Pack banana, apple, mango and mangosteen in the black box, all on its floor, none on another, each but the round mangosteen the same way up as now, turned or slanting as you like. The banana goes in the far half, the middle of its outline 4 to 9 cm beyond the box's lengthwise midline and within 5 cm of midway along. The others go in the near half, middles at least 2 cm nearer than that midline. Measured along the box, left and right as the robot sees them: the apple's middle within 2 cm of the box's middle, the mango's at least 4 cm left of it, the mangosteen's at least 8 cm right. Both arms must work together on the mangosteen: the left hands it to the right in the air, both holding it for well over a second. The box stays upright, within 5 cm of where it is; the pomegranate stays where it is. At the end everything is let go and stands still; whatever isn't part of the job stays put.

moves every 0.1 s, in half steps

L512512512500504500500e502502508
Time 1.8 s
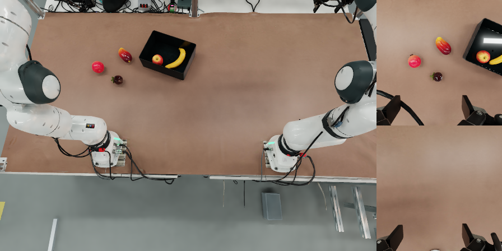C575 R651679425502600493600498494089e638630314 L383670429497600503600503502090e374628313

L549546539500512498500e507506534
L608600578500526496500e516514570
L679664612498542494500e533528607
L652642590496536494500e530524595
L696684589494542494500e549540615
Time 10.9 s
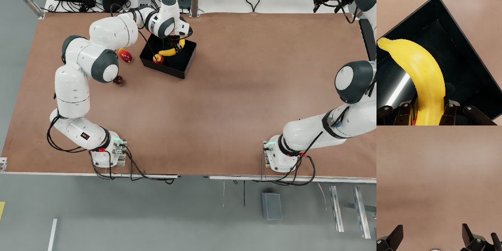C575 R651679425502600493600498494089e638630314 L476765443502600500550499414037e407656353

L475500539508590500490
L475500539508592500490
L477502539508592500490
L477504537508592500490
L479506535508592500490
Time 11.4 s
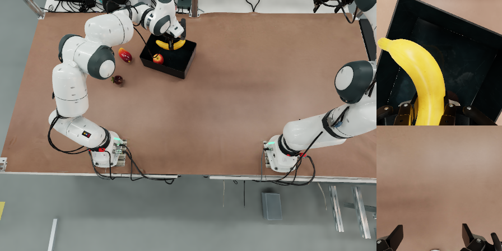C575 R651679425502600493600498494089e638630314 L471765449501600503496503400037e404656356

L483510530508592500490
L485514526508590500490
L487548522508568500490
L486584518506546498490
L492608514502526498490
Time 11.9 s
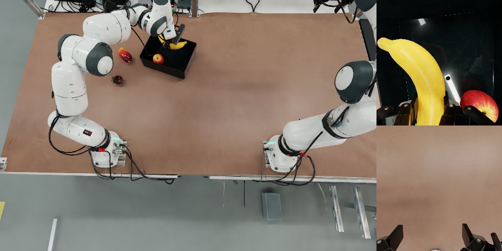C575 R651679425502600493600498494089e638630314 L467769454502600506457507410037e401658359

L498618510500516498490
L506604516500510498490
L513586526502508498490
L513558530504508498490
L511540528504508500490
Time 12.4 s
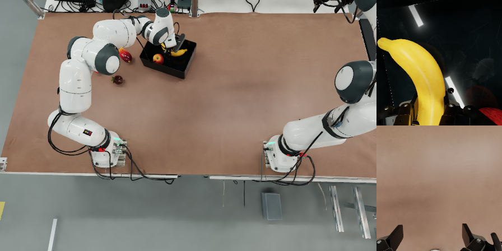C575 R651679425502600493600498494089e638630314 L468790456503600505454506412037e403668365

L506528520504508500490
L504522516504508500490
L504514512504508500490
L502506510502506500490
L502502508502506500490
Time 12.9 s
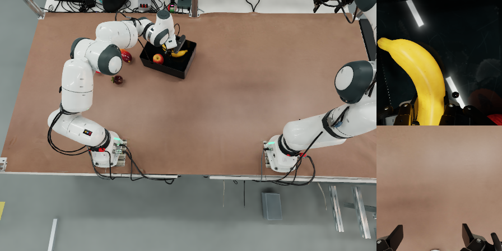C575 R651679425502600493600498494089e638630314 L468794457503600505453506412037e404672367

L502500508502506500490
L500500506502506500490
L500502506502506500490
L500502504502506500515
L500502504502504500515
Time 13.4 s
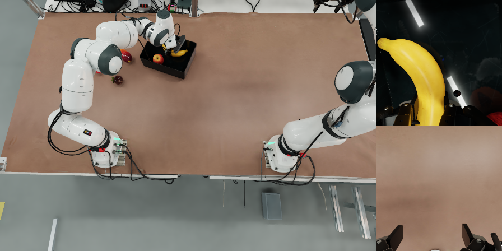C575 R651679425502600493600498494089e638630314 L468793458503600506452507413040e404672367

L502486502502502500515
L502470498502502500509
L500438496
L496408490
L486386482496520502507
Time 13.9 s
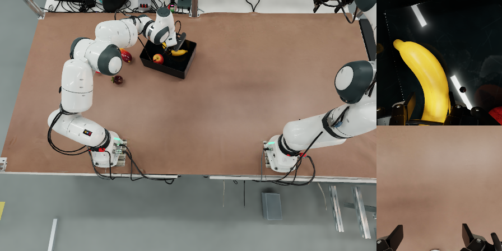C575 R651679425502600493600498494089e638630314 L469788460504600509449510414052e404670366

L479376472490540504507
L461396453486560506515
L447420439484572506509
L424454424484580506517
L408480408484584506509
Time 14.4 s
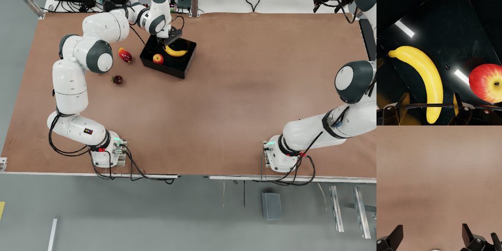C575 R651679425502600493600498494089e638630314 L464773457503600503419504442072e398661363

L400492398484586506517
L396496394484586508509
L410500404488570508513
L422506416492556508500
L446514431496536506500
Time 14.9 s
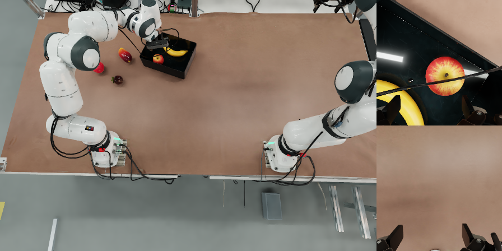C575 R651679425502600493600498494089e638630314 L449775446499600495401498484090e390654360

L465520447498520504500
L477512461500510504500
L483502468
L485494474
L487490478
